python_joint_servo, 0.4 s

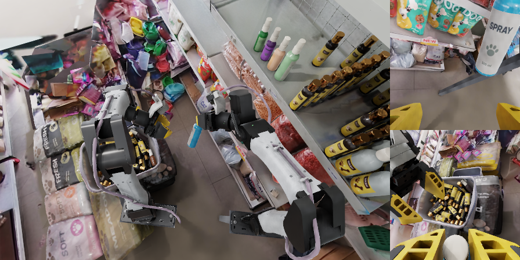R joints 23 88 63 -19 -35 10, 340 43 -111, 31 77 -56, 58 -62 -53, 19. L joints 17 116 83 -86 53 85, 319 170 -181, -3 -84 -54, -79 -31 53, 62. Camera 17 46 524, 39 2 -92, 9 -100 2
right.servo_j([0.408, 1.538, 1.101, -0.323, -0.616, 0.179])
right.gripper.move(0.019)
left.servo_j([0.303, 2.027, 1.453, -1.494, 0.928, 1.484])
left.gripper.move(0.062)

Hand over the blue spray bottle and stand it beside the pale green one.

right.servo_j([0.409, 1.387, 1.237, -0.502, -0.318, 0.256])
right.gripper.move(0.000)
left.servo_j([0.339, 2.009, 1.517, -1.528, 0.850, 1.446])
